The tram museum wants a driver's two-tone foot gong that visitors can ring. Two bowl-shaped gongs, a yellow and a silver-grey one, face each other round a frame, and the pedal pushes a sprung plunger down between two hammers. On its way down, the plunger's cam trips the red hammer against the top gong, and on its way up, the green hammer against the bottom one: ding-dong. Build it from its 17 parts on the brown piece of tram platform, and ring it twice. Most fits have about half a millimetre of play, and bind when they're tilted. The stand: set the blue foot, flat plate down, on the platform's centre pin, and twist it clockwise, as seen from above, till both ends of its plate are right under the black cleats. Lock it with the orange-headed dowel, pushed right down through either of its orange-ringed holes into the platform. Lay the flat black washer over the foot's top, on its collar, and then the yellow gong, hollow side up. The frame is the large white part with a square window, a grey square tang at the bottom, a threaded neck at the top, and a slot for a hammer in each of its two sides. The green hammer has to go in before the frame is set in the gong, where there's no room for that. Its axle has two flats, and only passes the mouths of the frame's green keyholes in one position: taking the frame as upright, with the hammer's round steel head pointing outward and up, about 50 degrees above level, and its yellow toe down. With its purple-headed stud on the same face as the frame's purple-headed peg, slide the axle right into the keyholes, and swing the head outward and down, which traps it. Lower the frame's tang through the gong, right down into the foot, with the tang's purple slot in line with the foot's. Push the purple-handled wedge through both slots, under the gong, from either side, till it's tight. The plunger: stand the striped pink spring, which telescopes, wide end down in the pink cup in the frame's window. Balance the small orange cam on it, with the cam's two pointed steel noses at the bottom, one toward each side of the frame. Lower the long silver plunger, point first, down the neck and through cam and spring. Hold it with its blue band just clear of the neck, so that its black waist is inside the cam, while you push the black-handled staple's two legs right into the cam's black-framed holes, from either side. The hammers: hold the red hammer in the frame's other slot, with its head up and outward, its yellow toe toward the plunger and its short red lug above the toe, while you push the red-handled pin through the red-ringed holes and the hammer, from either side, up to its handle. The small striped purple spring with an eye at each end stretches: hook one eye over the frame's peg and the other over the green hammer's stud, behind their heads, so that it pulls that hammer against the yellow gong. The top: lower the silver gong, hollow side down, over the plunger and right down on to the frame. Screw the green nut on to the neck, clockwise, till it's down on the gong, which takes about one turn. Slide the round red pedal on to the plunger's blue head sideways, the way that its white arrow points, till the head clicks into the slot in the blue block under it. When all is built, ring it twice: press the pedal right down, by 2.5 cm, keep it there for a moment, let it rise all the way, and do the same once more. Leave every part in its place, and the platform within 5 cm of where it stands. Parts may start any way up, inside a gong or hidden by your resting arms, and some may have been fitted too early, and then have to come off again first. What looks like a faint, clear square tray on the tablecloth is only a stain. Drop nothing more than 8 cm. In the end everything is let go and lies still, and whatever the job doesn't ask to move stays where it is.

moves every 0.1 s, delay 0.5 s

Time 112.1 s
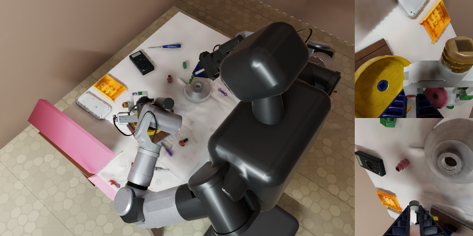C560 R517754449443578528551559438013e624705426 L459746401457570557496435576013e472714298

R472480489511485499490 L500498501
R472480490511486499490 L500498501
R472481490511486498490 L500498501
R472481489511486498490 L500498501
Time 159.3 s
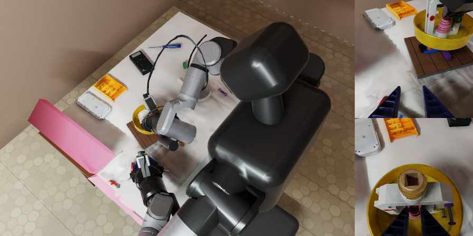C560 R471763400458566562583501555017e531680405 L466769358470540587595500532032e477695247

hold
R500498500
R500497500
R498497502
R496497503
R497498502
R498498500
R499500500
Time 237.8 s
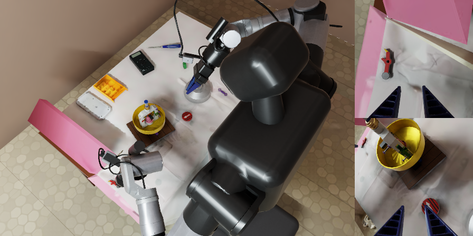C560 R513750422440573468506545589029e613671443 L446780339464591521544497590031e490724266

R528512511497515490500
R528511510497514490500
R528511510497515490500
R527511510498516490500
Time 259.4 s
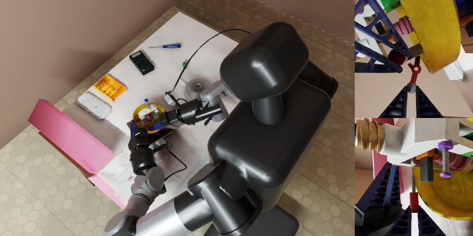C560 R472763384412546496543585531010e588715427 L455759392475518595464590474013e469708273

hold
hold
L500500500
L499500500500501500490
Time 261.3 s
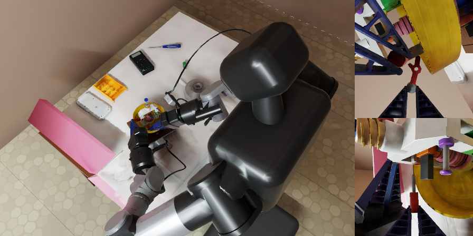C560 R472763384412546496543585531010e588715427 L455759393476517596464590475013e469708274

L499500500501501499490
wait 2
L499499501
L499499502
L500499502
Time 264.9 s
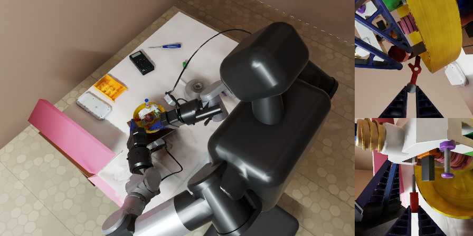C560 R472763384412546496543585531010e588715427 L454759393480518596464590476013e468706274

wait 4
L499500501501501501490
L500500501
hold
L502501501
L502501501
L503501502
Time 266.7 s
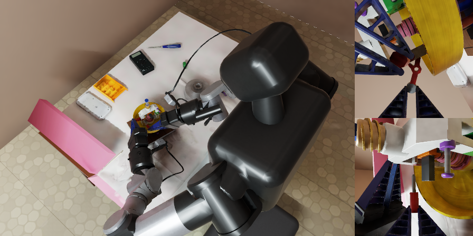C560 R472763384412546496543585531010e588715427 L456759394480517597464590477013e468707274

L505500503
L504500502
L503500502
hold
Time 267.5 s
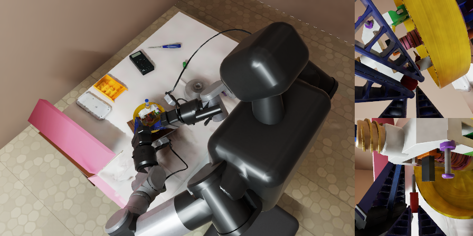C560 R472763384412546496543585531010e588715427 L459759396480517597464590477013e469709275

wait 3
R499501502501502500491
R498502503502504499491
R497502503502505498491
R496501503502505499491
R497500501
hold
hold
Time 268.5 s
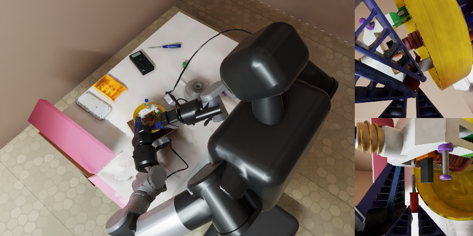C560 R472763385412547500545584531010e588716426 L459759396480517597464590477013e469709275

hold
hold
hold
hold
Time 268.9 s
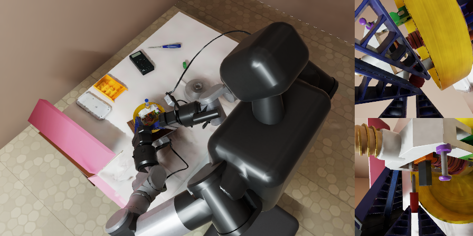C560 R471764386412548504547583531010e586718424 L459759396480517597464590477013e469709275

hold
R499500501
R498500501
R498500502
R497499502
R497498503
R497498503
R497499504
R497499504
R498499504
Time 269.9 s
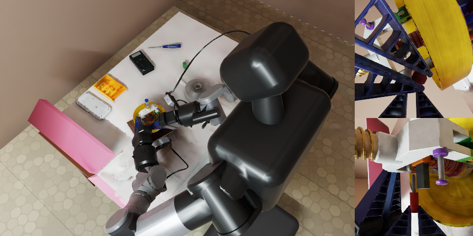C560 R470764386413548504547583530010e586718424 L459759396480517597464590477013e469709275

R498499504
R497500505
R496500506
R497499505
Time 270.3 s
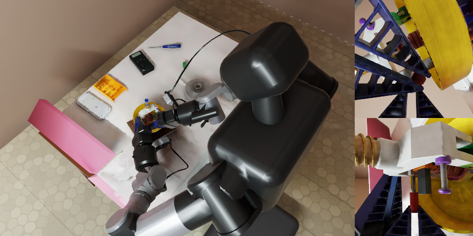C560 R469764387412548504547583530010e586717424 L459759396480517597464590477013e469709275

R498499504
R497499504
R497499505
R497499505
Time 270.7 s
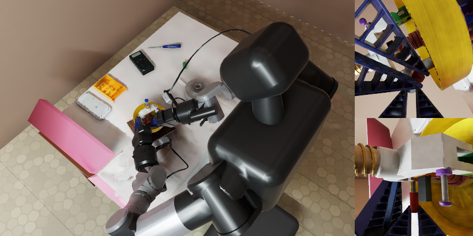C560 R468764389412548504547583530010e585717425 L459759396480517597464590477013e469709275

R498500504
R498499503
R498499503
R499499502
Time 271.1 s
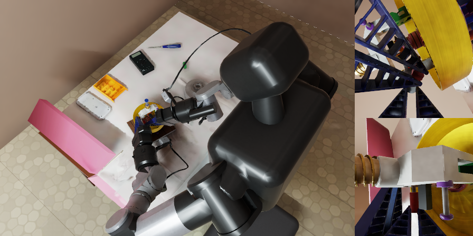C560 R467764390412548504547583530010e585716425 L459759396480517597464590477013e469709275

hold
hold
hold
hold
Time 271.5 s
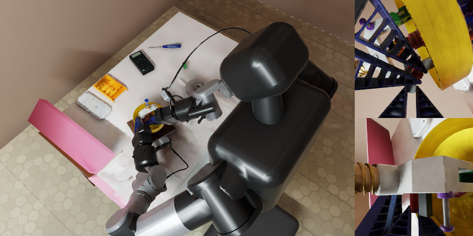C560 R467764391412548504547583530010e584716426 L459759396480517597464590477013e469709275

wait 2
R499500501500500499514 L500500500500500500514
R499500501500500499510 L500500500500500500510
R500500500500500500507 L500500500500500500507
R501502499
R501502499
R501501499
R514494498 L502498486
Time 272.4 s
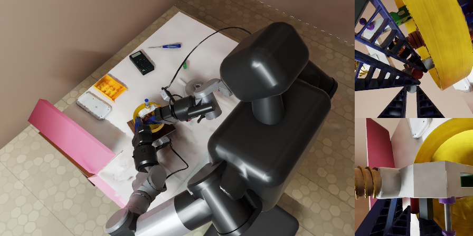C560 R466763392413548504547583530020e584715426 L459759396480516597464590477022e469709275

R527487497 L504496473500499499500
R521490496 L504499479
R522493499500499498500 L502500490500497495500
R531493504502498496500 L498500493500493492500
R534492505502498495500 L497499492500491492500
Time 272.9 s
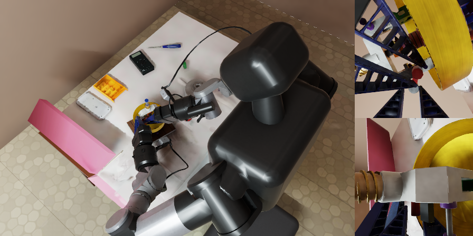C560 R468762393413548505547583531020e586714427 L460758394480516597463590478022e469708274

R531499509503498493507 L497498494500492491500
R530506515504497492507 L497499495500492491500
R529509518504497492500 L495498495501492492500
R518506509502497495500 L498499497501495495500
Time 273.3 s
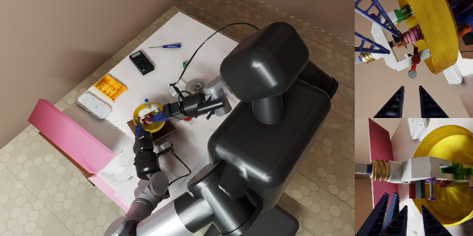C560 R479758394414551504549581533020e593710431 L460758387476518595471592475022e470707269

R518506509502497494500 L500499496500495495500
R525509514504497492500 L501500495500493492500
R528510518505497492500 L502499495500492491500
R518507508502498495500 L501499497500495495500
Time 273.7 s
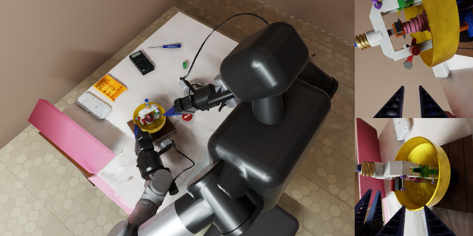C560 R492760401420560505557573539026e600701437 L458758385467522592487595472022e471707267

R518507510502498494500 L502499497501496495500
R525509514503497492500 L502500495500493492500
R528510519504497491500 L504500495500492491500
R519507509502498494500 L503498498501495495500
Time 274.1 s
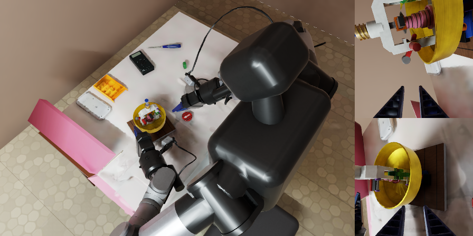C560 R501763407426567506562564545026e605693440 L458758383461526588499596471022e472708267

R518507511503498494500 L503499497500495495500
R525510515504497492500 L503500495500493493500
R528511519504497491500 L505499496500492491500
R519508511502498494500 L503500497500495494500
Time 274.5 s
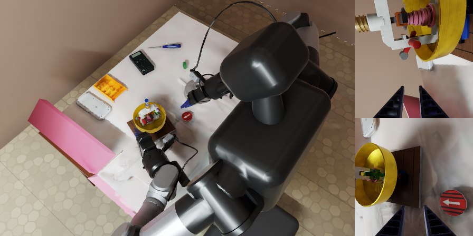C560 R511766415434575507567555550026e609684442 L459758381455531584512595472022e473710267

R518507512502499495500 L503498498501495495500
R525510516503498492500 L503500495500493493500
R530511521505498491500 L505499496500492492500
R518507512503498495500 L503499498500495495500
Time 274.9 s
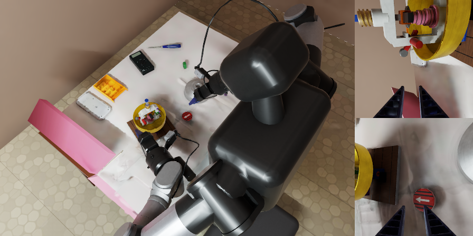C560 R520769421442581509570544556026e611678442 L461759379451536579524593472022e474711267

R519508511502498494500 L503499498501495494500
R525509516503498492500 L502500495500493492500
R530511521505498491500 L505500496500492491500
R519508512503499494500 L503499498500495495500
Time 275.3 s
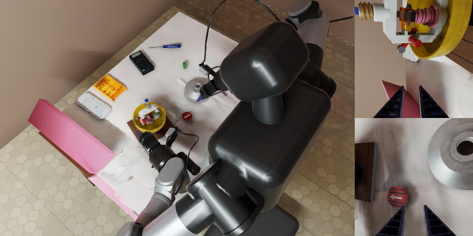C560 R529772428449585512572535560026e613673442 L462759377447541575534591475022e475713268

R520508512502499494500 L503499498500495495500
R525510517504497492500 L503500495500493493500
R530511521505498490500 L504499496501492492500
R519507512502499494500 L502500497500495494500
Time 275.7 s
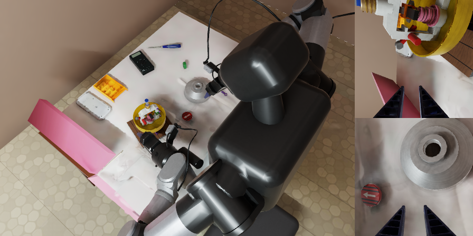C560 R538775434457589515573524564026e615670442 L463759376445546570546586478022e477715270

R519507513502499494500 L503499498500495494500
R526510517504498492500 L503499496500493493500e508509505
R531511521505498491500 L504499497501492492500e509510506
R521508511502499494500 L502500496500494495500
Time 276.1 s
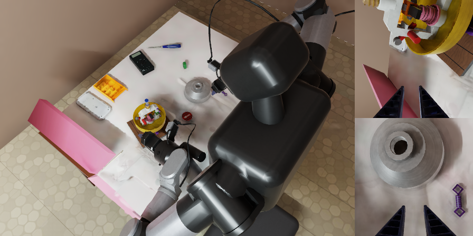C560 R547778441466592519573513568026e617668442 L465759374444552564555582483022e478718272

R510505502 L504499496500493492500
R503503498 L506500493500489488500
R503503498 L506498494501487487500
R503502498 L507500493501487487500
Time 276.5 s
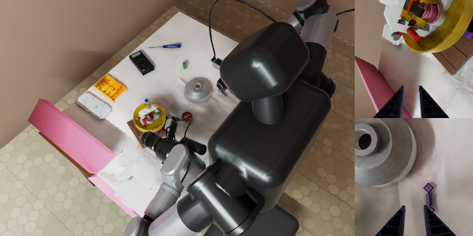C560 R556781448474594524571502570026e617667441 L466759373444558559564576488022e481721275

R503502497 L506500493500487487500
R502502497 L506500493500488487500
R502502497 L505498494501487487500e517512513
R502502497 L506499493500487487500e518512514
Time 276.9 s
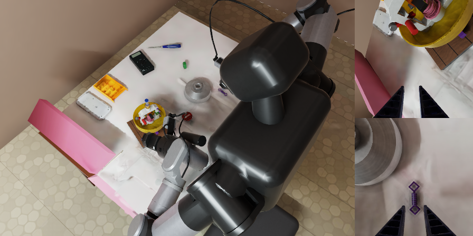C560 R558781450476594524571500570026e618666441 L469759370445567551576565497022e484724279

R502502497 L507500492500487487500
R502502497 L506500492500487487500
R502502498 L507501491498486486500
R501502498 L503496492496486489500e416429521
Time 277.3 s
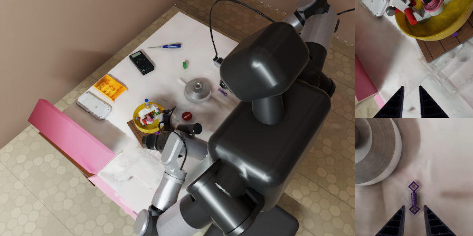C560 R558781450476594524571500570026e618666441 L472759366452578540587547514022e488728284

R501501499 L499495488495485489500e447448516
L499496489497485488500e478475504
L503499494500488489500
L502499496500490491500
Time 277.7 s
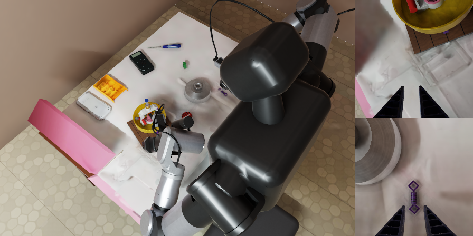C560 R558782449476594524571500570026e618666441 L477761364462585536592529528022e485725287

L502500495500492492500e492489496
L502500496500492492500e489484495
L501500496500493493500
L502500497500493493500
